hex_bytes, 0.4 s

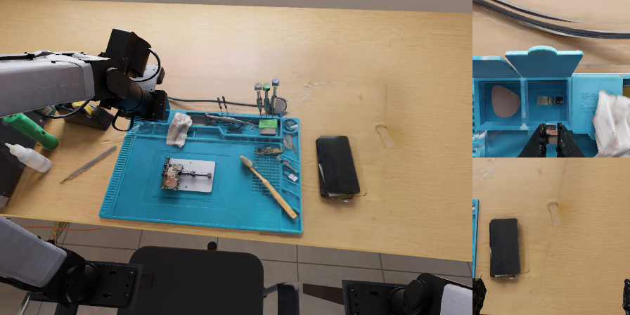R 361 248 214, 2 88 47, 100 2 -7, 94. L -217 508 375, 4 92 38, 99 0 -11, 10. Camera 557, -3 90 44, 100 3 0

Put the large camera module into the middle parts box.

8008008008008008000008617DF9598177797DCFFF
